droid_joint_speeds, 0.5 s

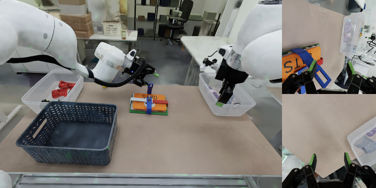R joints 22 -41 -4 -150 -12 116 -34, 357 -329 203, 15 -9 -98, 85 -50 17, 70. L joints 6 33 -43 -100 -54 147 16, 596 -79 126, 3 -86 -50, 2 -50 87, 70. Camera -82 23 555, 79 -4 -61, -1 -100 5

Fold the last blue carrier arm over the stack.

[0.00, 0.00, 0.00, 0.00, 0.00, 0.00, 0.00, 0.17, 0.05, 0.00, -0.06, -0.14, -0.13, 0.09, 0.17, 0.17]
